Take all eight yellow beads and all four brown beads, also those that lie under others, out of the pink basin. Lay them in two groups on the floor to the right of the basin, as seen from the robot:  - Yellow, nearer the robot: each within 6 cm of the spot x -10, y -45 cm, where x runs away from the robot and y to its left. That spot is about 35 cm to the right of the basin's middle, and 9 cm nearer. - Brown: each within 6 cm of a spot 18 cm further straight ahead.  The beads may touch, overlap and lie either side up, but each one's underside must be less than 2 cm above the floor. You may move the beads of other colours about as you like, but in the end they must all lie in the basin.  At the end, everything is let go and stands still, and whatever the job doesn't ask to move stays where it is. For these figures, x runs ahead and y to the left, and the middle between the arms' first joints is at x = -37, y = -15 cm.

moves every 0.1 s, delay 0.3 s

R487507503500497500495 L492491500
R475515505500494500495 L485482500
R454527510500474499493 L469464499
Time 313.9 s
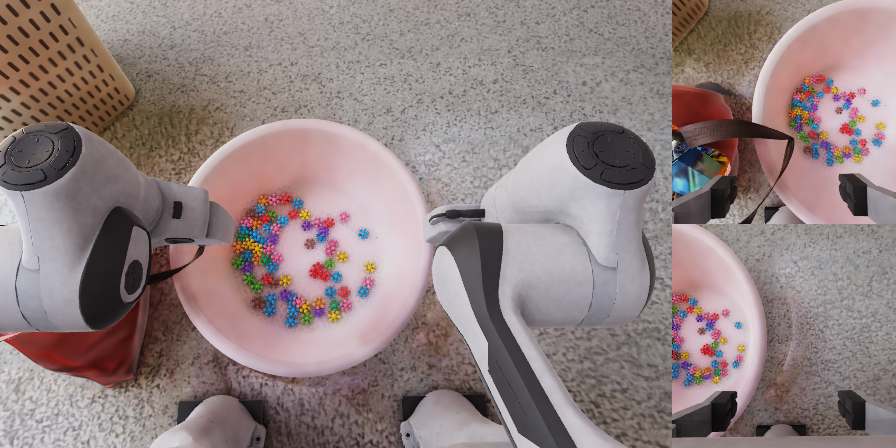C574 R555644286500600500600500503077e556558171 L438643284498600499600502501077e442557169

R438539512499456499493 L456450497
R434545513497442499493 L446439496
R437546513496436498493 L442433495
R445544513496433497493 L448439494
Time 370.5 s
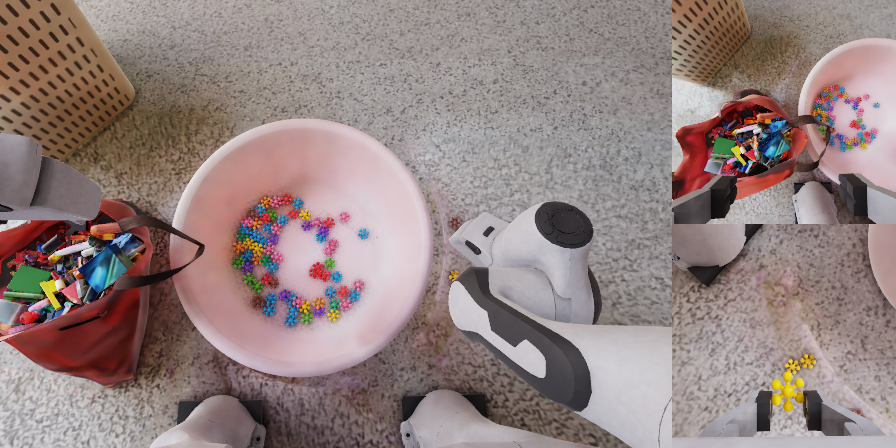C574 R573692276502600490430508570023e561552208 L410611284498600500600502501077e442558168

R497537494503497503500e500524558
R500529495502498502500e508521544
R504520496
R506513498
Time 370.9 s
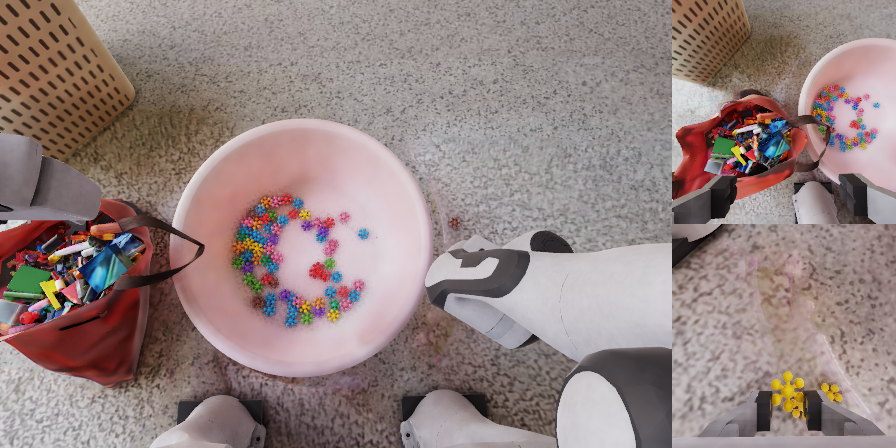C574 R572710271493599490428502570023e558557235 L410611284498600500600502501077e442558168

R507506500502500499514
R506501500502500498509
R506490502503499498505
R506480504502499498500
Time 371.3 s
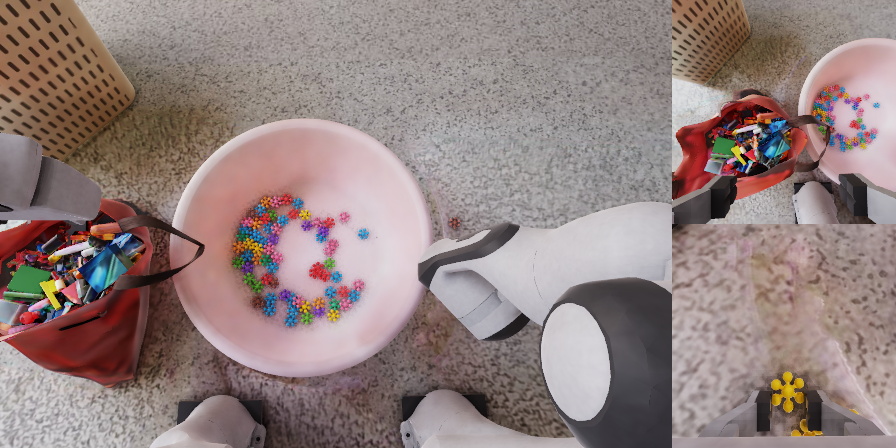C574 R571716270490599489428501569025e560562245 L410611284498600500600502501077e442558168

R506459510503504498506
R503438515503509499500
R493416520505520501500
R484402520506528504500e509466355
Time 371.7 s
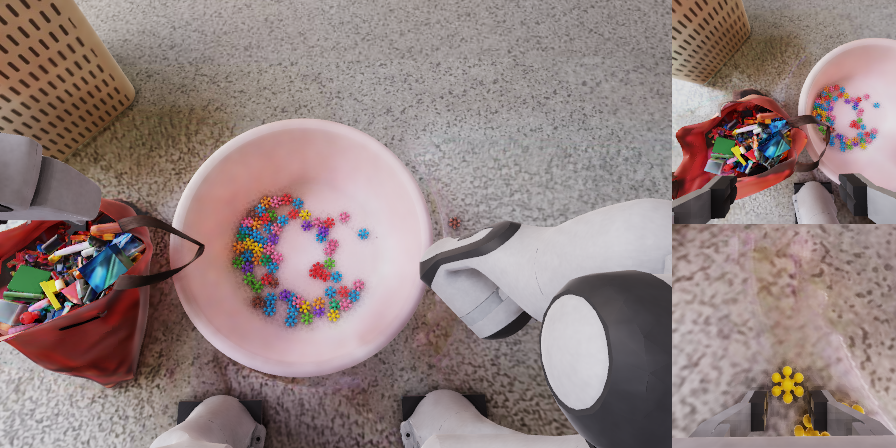C574 R573716271492599489427502569031e560561244 L410611284498600500600502501077e442558168

R475396519507538504500e506477351
R470395519507543503500
R460404521506546500500
R453416522504548498500
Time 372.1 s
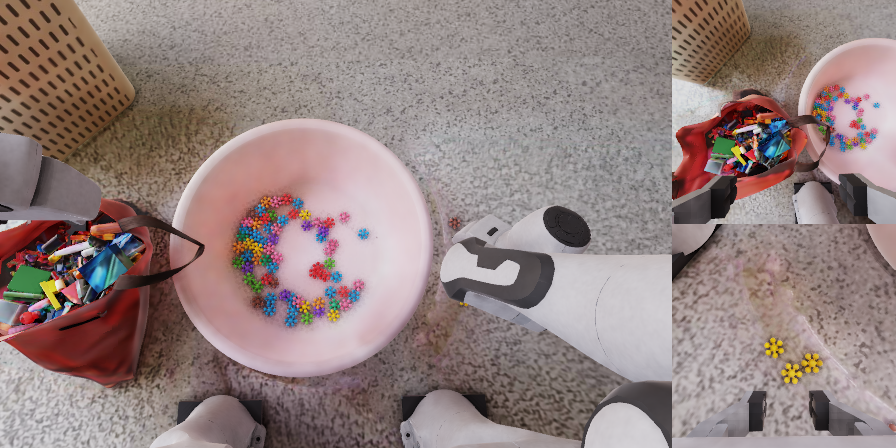C574 R574699280492599489442505581032e560554224 L410611284498600500600502501077e442558168

R439438523502550496500
R428457523501552495500
R419480522500553497500
R414496522499553499500
